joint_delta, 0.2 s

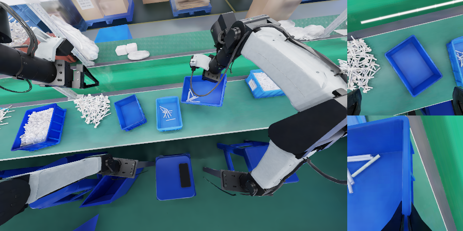R joints 24 120 119 -68 -7 -57, 436 -99 187, 29 25 -92, 95 -17 25, 4. L joints 12 77 98 -85 7 11, 274 347 310, 46 -3 -89, -2 -100 2, 98. Camera 57 -7 562, 41 9 -91, 10 -99 -5

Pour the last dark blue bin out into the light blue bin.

R507500504497513505496 L500500500500500500501
